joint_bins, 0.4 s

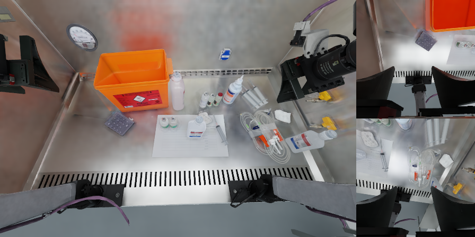R joints -11 85 99 -83 -6 -26, 272 -359 257, 35 4 -94, 27 -96 6, 78. L joints 12 85 111 -88 6 9, 271 353 311, 47 -1 -88, 1 -100 2, 87. Camera 52 -4 559, 44 -2 -90, -3 -100 0

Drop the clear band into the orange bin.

131 125 87 142 134 50 204 128 128 128 128 128 128 255
